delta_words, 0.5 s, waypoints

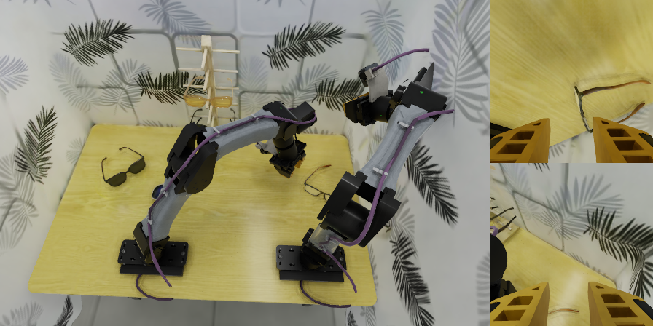R 278 553 515, -40 57 72, 87 0 49, 26. L 147 766 439, 30 95 -12, 63 -11 77, 30. Camera 871, 0 86 52, 100 0 0

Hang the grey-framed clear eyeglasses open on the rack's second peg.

R right 18 down 5 near 1 tipnear 3 cw 3 tipright 1 open 1 L right 35 down 20 near 9 tipnear 7 cw 1 tipleft 1 open 1
